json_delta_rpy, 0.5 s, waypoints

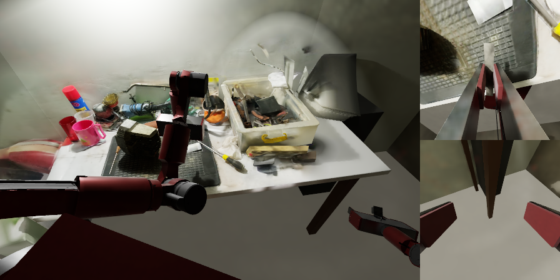R 632 -416 -87, 75 1 -66, 3 -100 1, 92. L 576 305 117, 1 4 -100, 17 -98 -4, 10. Base. Head 18 42. Camera 87 16 672, 69 25 -68, 32 -95 -3

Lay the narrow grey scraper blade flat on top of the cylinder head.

{"right": {"position": {"x": -0.1, "y": -0.2, "z": -0.2}, "rotation": {"roll": 0.0, "pitch": 0.1, "yaw": -0.2}}, "left": {"position": {"x": 5.9, "y": 55.4, "z": 77.1}, "rotation": {"roll": 1.3, "pitch": -2.8, "yaw": 36.7}, "grip": 0.00}, "head": {"pan": -0.2, "tilt": -0.1}}
